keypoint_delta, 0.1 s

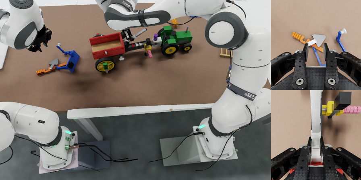R -21 781 707, 35 93 8, 26 -2 -97, 18. L -461 731 600, -27 94 21, 59 -1 81, 35. Camera 914, 0 90 44, 100 0 0

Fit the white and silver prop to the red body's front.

R535500496457512474448513509 L500500500503500503497500496
